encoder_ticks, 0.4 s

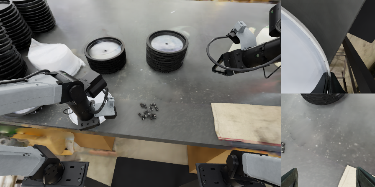R joints -7 70 71 -60 -21 -21, 298 -278 241, 51 29 -81, 36 -93 -10, 68. L joints -33 77 43 -55 0 38, 169 190 58, 2 -1 -100, -94 -33 -2, 4. Camera -68 -8 577, 60 2 -80, 2 -100 -2
1968,2847,2857,1360,1814,1812,68,1671,2921,2536,1424,2044,2476,4

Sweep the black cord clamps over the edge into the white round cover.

2075,2923,2669,1618,1570,1633,44,1232,2880,2490,1409,2047,2157,0
